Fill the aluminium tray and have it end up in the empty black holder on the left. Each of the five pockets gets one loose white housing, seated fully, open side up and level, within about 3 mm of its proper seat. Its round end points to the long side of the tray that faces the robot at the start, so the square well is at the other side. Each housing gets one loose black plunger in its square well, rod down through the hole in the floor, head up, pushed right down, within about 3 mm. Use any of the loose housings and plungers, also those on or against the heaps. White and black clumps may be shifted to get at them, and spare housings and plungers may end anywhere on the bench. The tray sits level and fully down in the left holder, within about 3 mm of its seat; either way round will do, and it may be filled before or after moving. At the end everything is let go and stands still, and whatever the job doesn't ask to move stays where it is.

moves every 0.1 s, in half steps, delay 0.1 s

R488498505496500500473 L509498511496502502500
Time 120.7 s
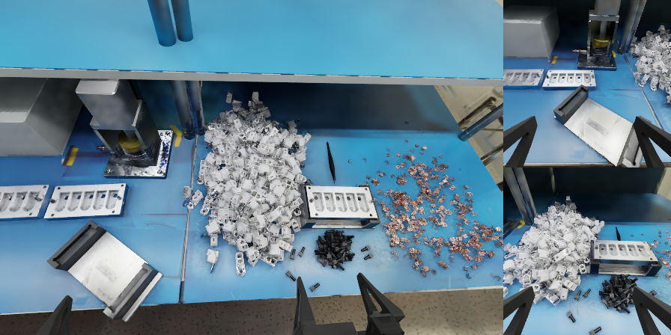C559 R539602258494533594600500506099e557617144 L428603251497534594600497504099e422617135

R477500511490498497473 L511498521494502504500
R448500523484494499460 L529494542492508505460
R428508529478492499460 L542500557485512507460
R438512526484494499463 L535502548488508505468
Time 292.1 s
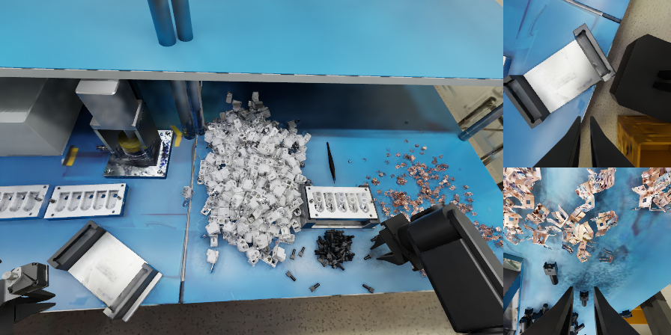C559 R583637274480598491540500408020e587566211 L432608250531594513540500409009e366553186

R494506496
R494510494
R496508494
R496504496e504494500
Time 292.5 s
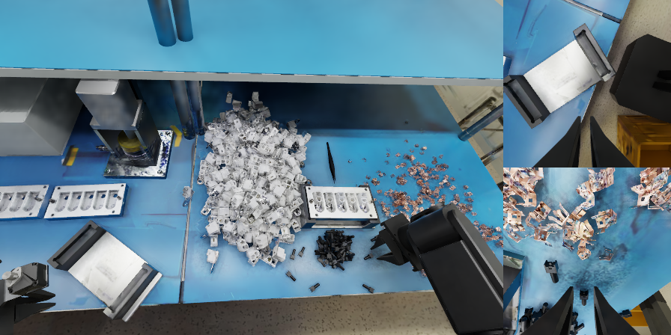C559 R583637274481598491541500409020e587566211 L432608250531594513540500409009e366553186

R496504496e504494500
R504500498
hold
hold
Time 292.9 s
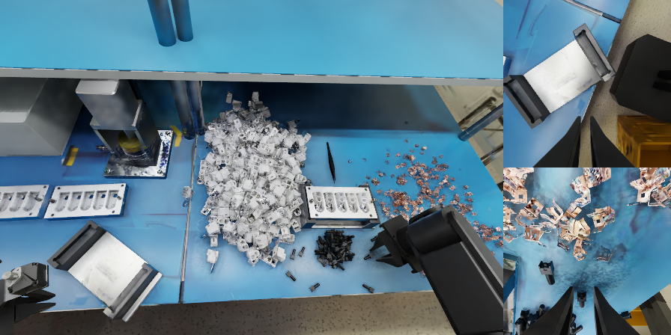C559 R582638273481598491541499409020e588566211 L432608250531594513540500409009e366553186

hold
R496500500
R494502502
R490502501
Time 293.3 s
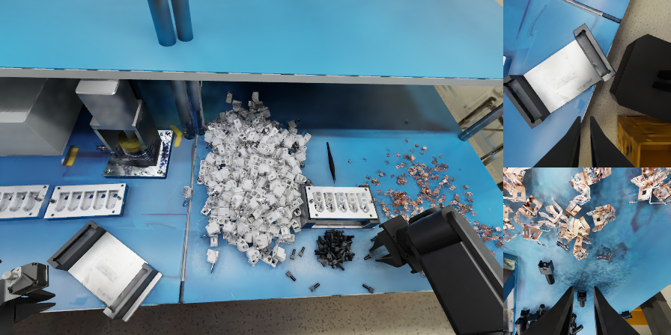C559 R582638273481598491540500409020e588566211 L432608250531594513540500409009e366553186

R488502501
R484504501
R482506499
R478506501
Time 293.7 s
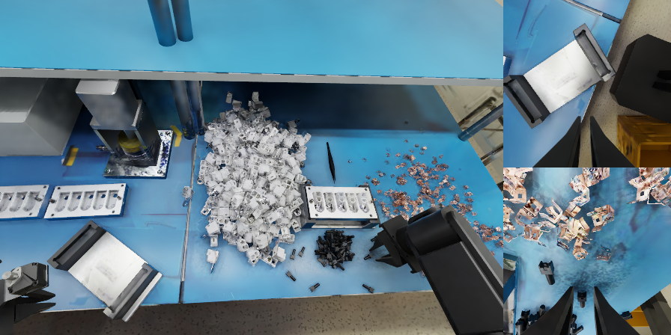C559 R582638273482598491540499408020e588566211 L432608250531594513540500409009e366553186

R476508498
R478510495e500498502
R478512495e500498500
R486508495
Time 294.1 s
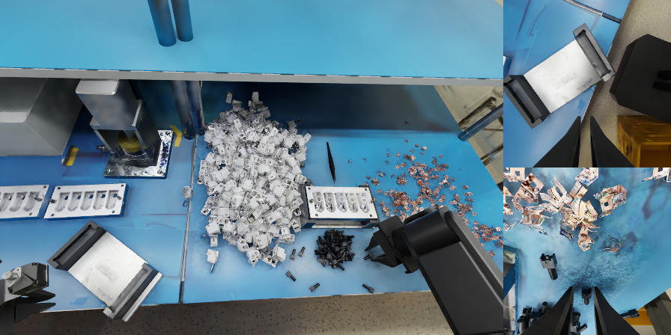C559 R579638273480598492539500408020e588565211 L432608250531594513540500409009e366553186

R500500500500500500500
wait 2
R502502498
R502500498
R502498496
R506496498
R506492500
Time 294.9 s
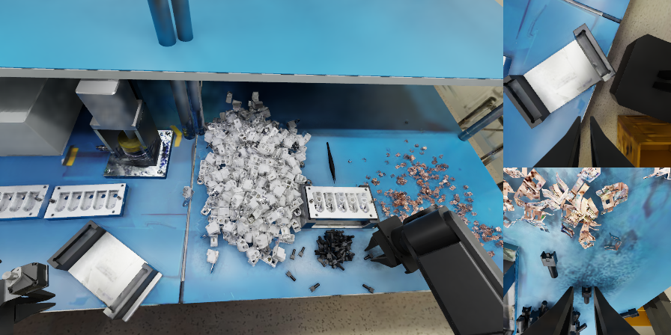C559 R580638273480598492539500408020e588565211 L432608250531594513540500409009e366553186

R506496498
R508498501
R504500502
R502502502
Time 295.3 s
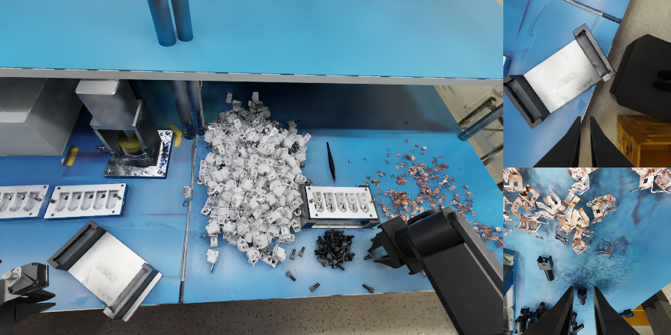C559 R581638273481598492540500408020e589565210 L432608250531594513540500409009e366553186

R500506500
R498510498
R498510498
R496508498
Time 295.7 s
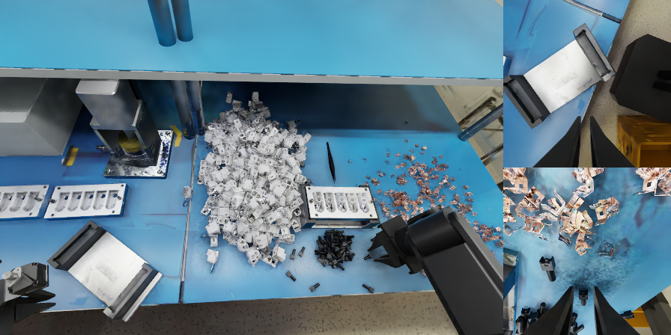C559 R581638273481598492540501409020e589565210 L432608250531594513540500409009e366553186

R498508498
R496508498e498494506
R496506498e498494506
R496506496
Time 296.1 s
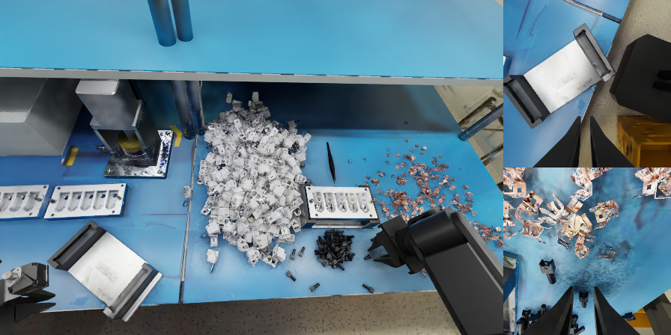C559 R582638273481598493540501408020e589564210 L432608250531594513540500409009e366553186

R498506498
R494504500
R494504500
R494504500
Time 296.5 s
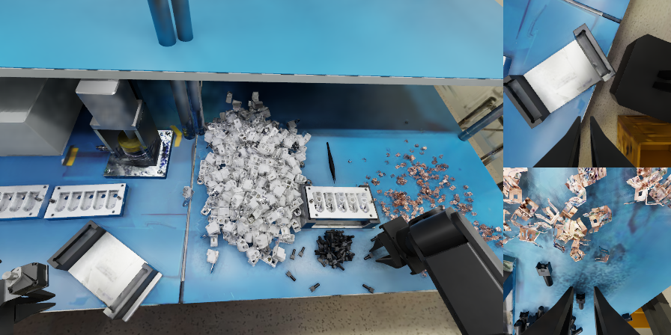C559 R582638273481598492539500408020e589564211 L432608250531594513540500409009e366553186

R494504500
R494504500
R494504500500500500487
R494504500500500500487
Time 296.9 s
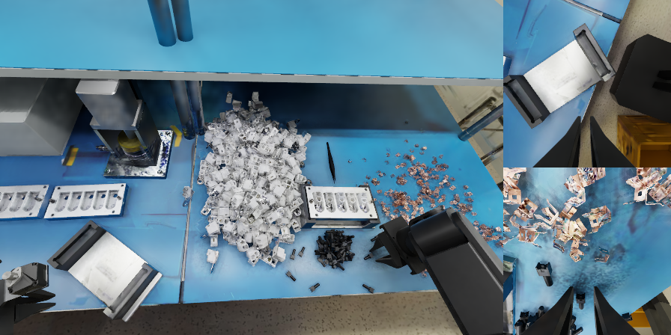C559 R582638273481598492539500408017e589564211 L432608250531594513540500409009e366553186

R492500499500498500494
R492502497
R492502499
R492500501
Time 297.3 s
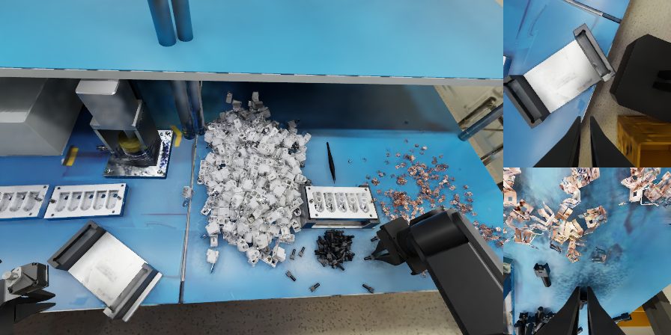C559 R583638273481598492538500408007e589564211 L432608250531594513540500409009e366553186

R492496501
R492490501
R492474505
R495460512504496500500
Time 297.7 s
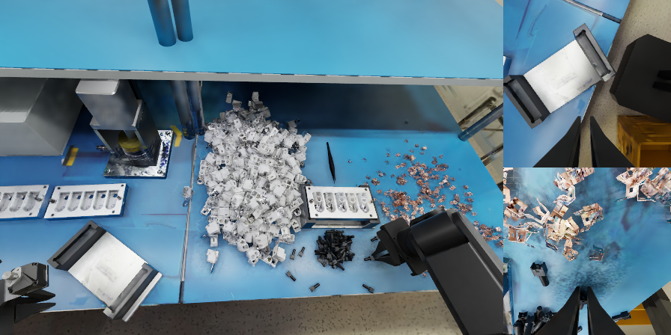C559 R582638272480597490537498407007e589563211 L432608250531594513540500409009e366553186

R496452526512490499500
R504444536520488495500
R508450533526484496500
R502458530532480496500
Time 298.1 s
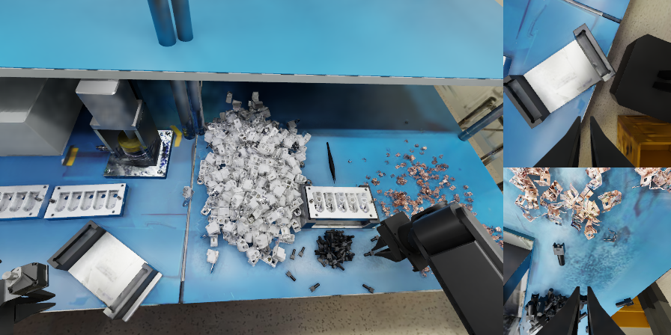C559 R580631276482598498544506410007e592563209 L432608250531594513540500409009e366553186

R501466520532480496500
R497474512530478498500
R497470518532478496500
R499466520532480494500
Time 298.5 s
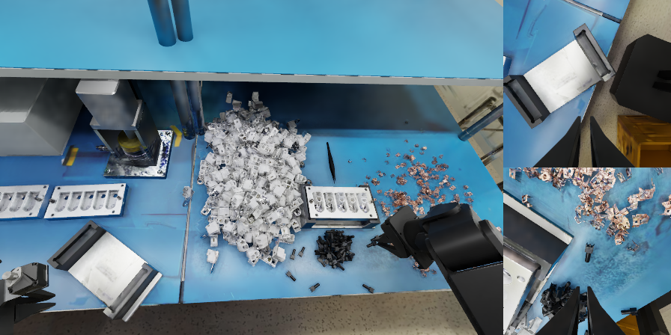C559 R581628280485597516556522421007e597565202 L432608250531594513540500409009e366553186

R497466518532480494500
R499468516533480492500
R501466514531482492500
R501466514531482490500
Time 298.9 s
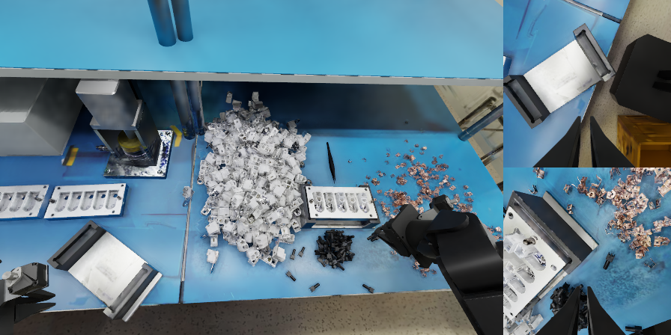C559 R580625284486594532566533433007e601568197 L432608250531594513540500409009e366553186

R501464516531482488500
R501468514531482488500
R501468516531482486500
R503468512529484486500
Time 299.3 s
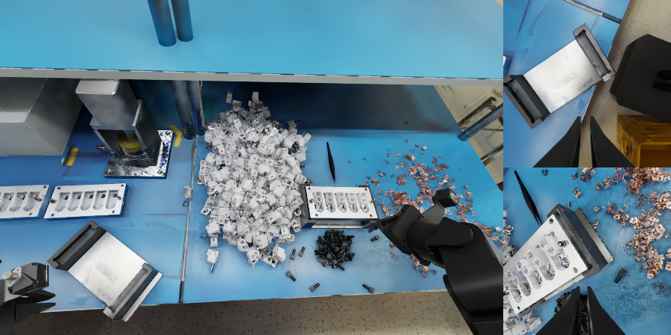C559 R580621288488585551578540452007e604570191 L432608250531594513540500409009e366553186

R501466514529484486500
R503466514531486484500
R503466514529486484500
R501468512527486484500
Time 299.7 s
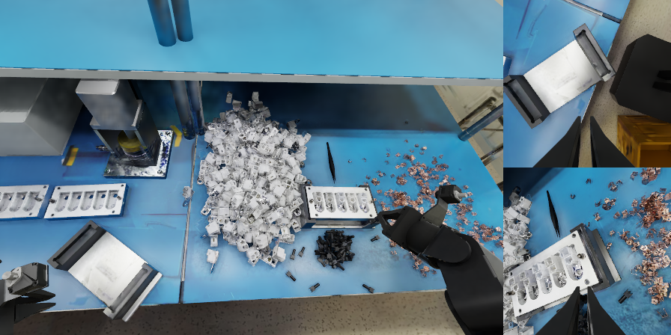C559 R579618291491574566587539469007e606571188 L432608250531594513540500409009e366553186

R503468514529486482500
R501472512529486482500
R501476510527488482500
R499476512525488480500
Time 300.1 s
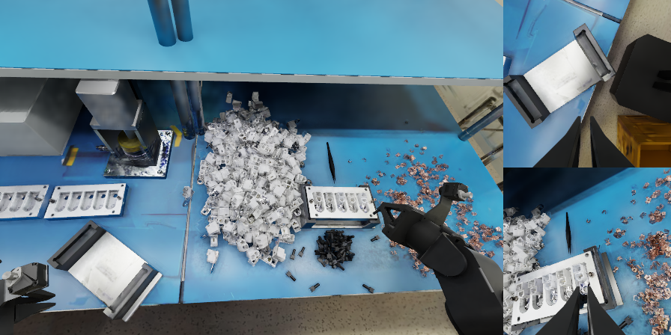C559 R580613296493559580593533484007e607572186 L432608250531594513540500409009e366553186

R497478512526490478500
R499482510526490478500
R499488510523490480500
R503490510521492479500
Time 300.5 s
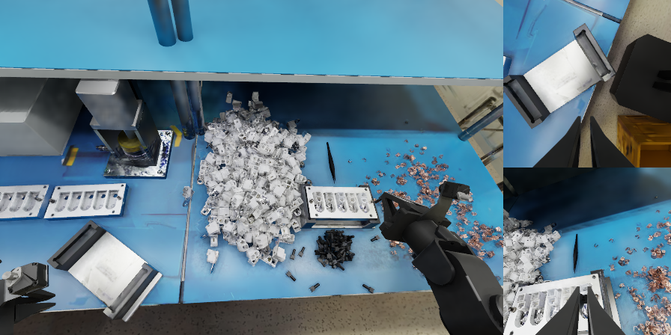C559 R578608299495545589597522495007e607572185 L432608250531594513540500409009e366553186

R509494515522496477500
R505494516524496478500e490510505
R501498520517496483500e485512509
R493506520513498491500
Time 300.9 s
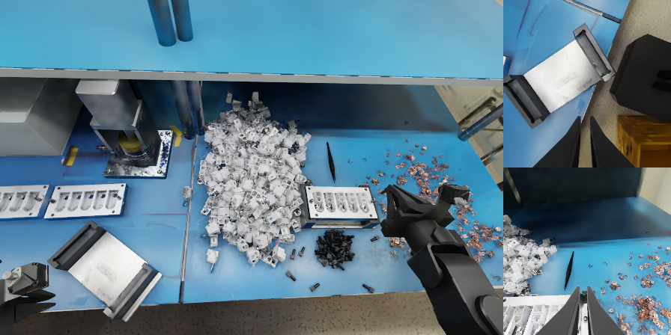C559 R580606303497528596600504502007e606573186 L432608250531594513540500409009e366553186

R493502520511500493500
R495504514504500496500
R491502513
R485504511504498498500
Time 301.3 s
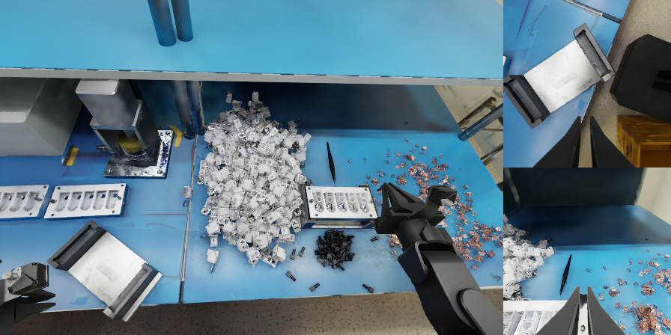C559 R580608305499525597600501501007e603575187 L432608250531594513540500409009e366553186

R487502507
R488502505
R490500503
R490498503
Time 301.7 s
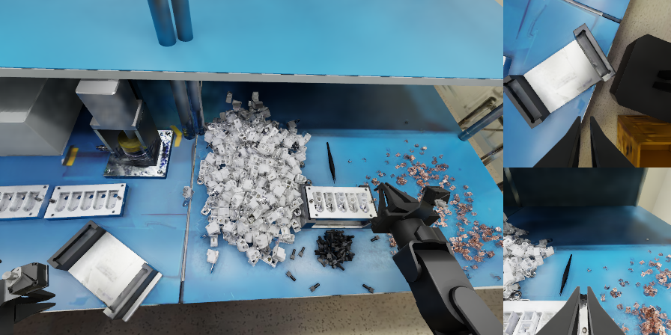C559 R580609305499524597600500501007e602576188 L432608250531594513540500409009e366553186

R488498503
R490496503
R490496503
R490496503
R490496503
R492494503
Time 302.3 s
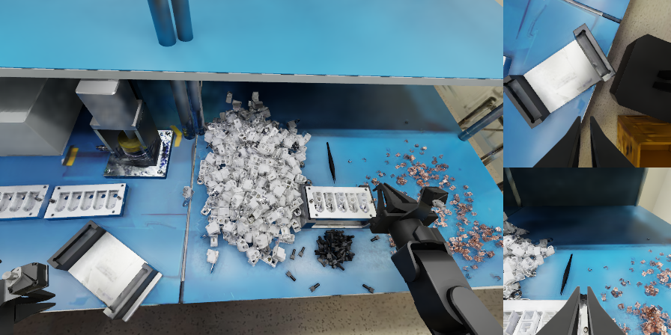C559 R579610305498524597600500502007e602576188 L432608250531594513540500409009e366553186

R496494504
R498494502
hold
hold
